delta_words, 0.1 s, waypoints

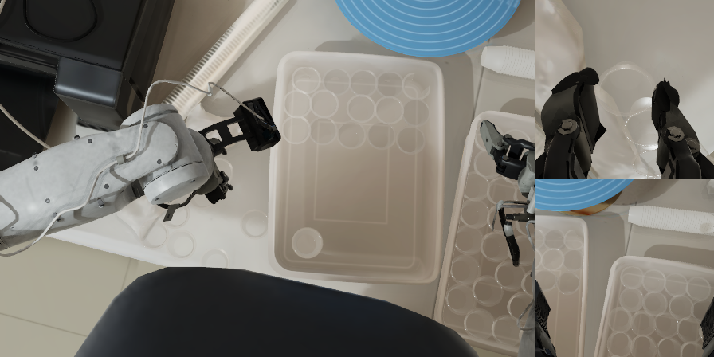R 332 805 210, 4 58 81, 100 0 -5, 120. L -78 996 185, 18 98 9, 44 0 -90, 39. Camera 1029, 0 98 17, 100 0 0

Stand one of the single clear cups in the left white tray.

R down 1 away 1 L right 20 up 60 near 10 tipaway 0 close 3
